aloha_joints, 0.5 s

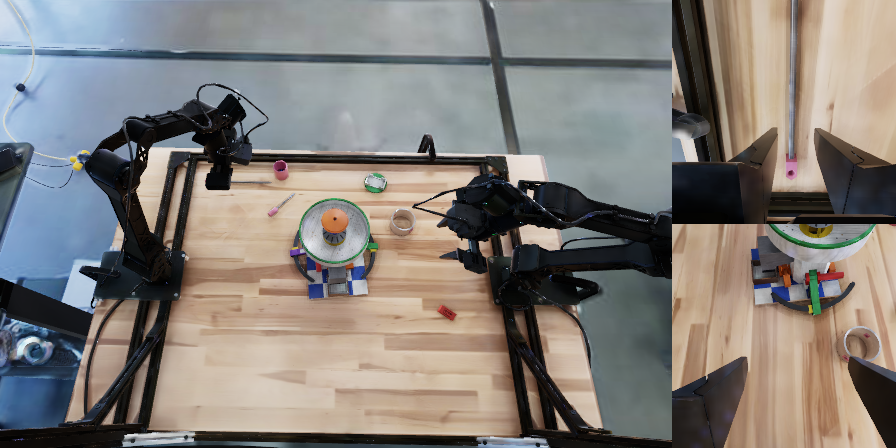R joints -15 47 48 -55 -9 -12, 33 -235 201, 0 59 -81, 100 -2 -1, 71. L joints 63 106 70 -54 -1 62, 290 312 59, 1 2 -100, -100 -1 -1, 26. Camera -314 6 1024, 42 0 -91, 1 -100 1
[1.107, 1.850, 1.225, -0.943, -0.022, 1.082, 0.32, -0.263, 0.827, 0.835, -0.956, -0.156, -0.201, 0.88]

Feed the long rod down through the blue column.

[1.107, 1.886, 1.202, -0.890, -0.024, 1.075, 0.31, -0.263, 0.827, 0.835, -0.955, -0.156, -0.201, 0.88]
